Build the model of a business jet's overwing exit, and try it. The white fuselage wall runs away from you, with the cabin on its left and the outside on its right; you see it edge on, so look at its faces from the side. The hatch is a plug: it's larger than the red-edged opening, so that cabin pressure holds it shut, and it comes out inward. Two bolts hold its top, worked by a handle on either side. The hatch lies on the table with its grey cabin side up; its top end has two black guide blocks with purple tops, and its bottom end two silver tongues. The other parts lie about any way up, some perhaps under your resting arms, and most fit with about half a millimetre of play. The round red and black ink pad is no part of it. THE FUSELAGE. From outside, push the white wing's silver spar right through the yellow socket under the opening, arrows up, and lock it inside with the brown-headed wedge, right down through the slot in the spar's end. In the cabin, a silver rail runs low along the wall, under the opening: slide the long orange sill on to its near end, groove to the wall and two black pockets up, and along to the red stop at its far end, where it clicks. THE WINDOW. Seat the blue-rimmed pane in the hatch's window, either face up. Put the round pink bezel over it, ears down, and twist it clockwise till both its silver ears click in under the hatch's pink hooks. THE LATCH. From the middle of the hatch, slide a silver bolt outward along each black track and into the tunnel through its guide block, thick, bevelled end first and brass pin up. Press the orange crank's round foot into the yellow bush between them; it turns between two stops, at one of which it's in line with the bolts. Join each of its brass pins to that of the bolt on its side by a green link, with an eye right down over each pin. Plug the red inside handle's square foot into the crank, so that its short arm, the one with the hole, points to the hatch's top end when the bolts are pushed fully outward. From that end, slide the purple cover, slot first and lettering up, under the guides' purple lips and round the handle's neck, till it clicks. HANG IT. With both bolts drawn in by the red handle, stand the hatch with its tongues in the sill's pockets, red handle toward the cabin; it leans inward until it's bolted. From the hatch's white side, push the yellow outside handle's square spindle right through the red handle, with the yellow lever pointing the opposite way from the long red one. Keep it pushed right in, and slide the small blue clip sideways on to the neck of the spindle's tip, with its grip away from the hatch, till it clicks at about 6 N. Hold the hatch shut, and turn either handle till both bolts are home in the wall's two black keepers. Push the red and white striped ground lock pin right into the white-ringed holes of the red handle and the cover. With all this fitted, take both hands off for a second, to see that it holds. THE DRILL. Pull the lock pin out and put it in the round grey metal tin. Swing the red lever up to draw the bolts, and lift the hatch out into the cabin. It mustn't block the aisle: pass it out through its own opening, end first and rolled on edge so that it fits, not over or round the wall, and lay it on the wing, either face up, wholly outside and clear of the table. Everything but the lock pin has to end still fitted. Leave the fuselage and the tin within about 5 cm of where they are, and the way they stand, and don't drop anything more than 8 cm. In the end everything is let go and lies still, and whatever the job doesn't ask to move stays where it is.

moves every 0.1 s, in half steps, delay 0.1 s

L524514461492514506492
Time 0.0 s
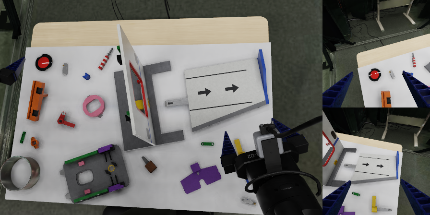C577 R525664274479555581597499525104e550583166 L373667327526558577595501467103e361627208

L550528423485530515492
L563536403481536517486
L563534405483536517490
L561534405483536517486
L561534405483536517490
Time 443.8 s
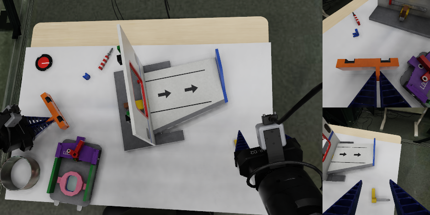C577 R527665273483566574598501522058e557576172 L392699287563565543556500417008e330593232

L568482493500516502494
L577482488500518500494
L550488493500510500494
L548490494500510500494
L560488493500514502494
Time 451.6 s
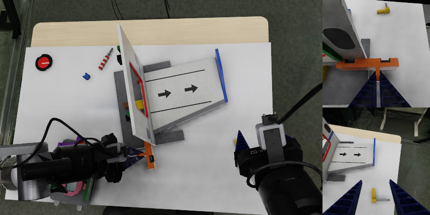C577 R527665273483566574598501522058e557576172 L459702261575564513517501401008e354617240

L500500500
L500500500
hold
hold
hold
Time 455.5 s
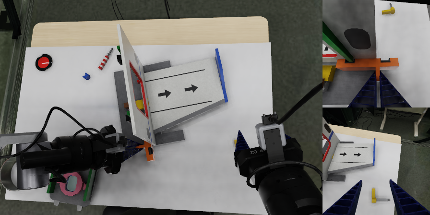C577 R527665273483566574598501522058e557576172 L459701266575564513517500401008e354615245

L497500512
L496500506
hold
hold
hold
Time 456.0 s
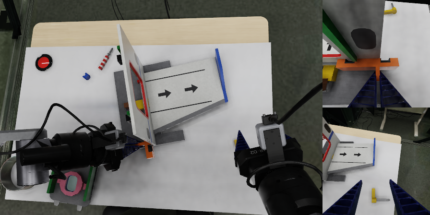C577 R527665273483566574598501522058e557576172 L458701268575564513517500401008e355614247

hold
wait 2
L500500500500500500514
L500500500500500502508
L498502500500500502505
hold
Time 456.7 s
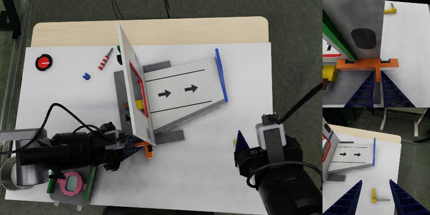C577 R527665273483566574598501522058e557576172 L458701268575565513517500401016e354614247

hold
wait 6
L484486495
L465470490
L477480475514498493500
L500494462527498489500
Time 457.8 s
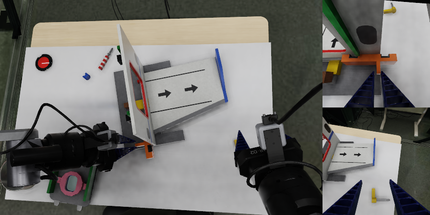C577 R527665273483566574598501522058e557576172 L454698268575564515517503401016e351612243

L513510443529496486494
L520512451531496484494
L518520451531496486495
L516522453531494488500
L524518469522494491500
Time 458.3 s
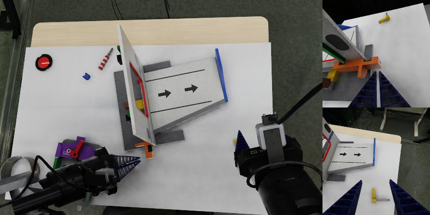C577 R527665273483566574598501522058e557576172 L457699258581549531519529406008e353622213

L529516484512496495500
L530504508508498498495
L527502515502498498495
L515500519
L505498520
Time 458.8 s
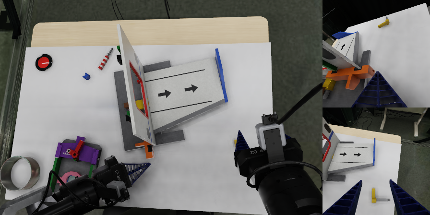C577 R527665273483566574598501522058e557576172 L464702255583541539523539411000e364627201

L499498516
L499498514
L499498514
L499498514
L497498520
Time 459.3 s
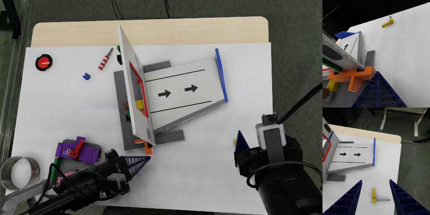C577 R527665273483566574598501522058e557576172 L464702260583541539523539411000e364628205

L495498528
L496498532
L496500532
L496500530
L494500532
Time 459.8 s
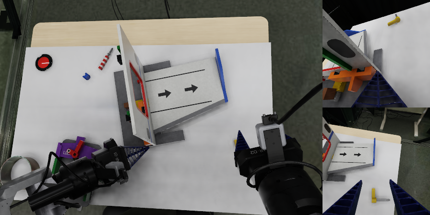C577 R527665273483566574598501522058e557576172 L463701267582541539523539411000e363628211

L495498528
L497498524
L499498518
L499500510
L499500510
